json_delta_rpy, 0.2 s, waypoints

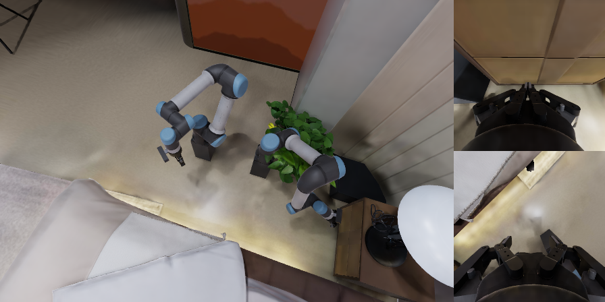R 327 -241 377, 1 1 -100, -64 -77 -1, 85. L 293 859 -23, 1 70 -71, 100 0 1, 1. Camera 734 191 1629, -39 -13 -91, -31 95 0

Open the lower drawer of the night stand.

{"right": {"position": {"x": 0.0, "y": 0.0, "z": -0.1}}, "left": {"position": {"x": -0.2, "y": 3.7, "z": 0.3}, "rotation": {"roll": 0.3, "pitch": 0.1, "yaw": 0.0}, "grip": 0.00}}
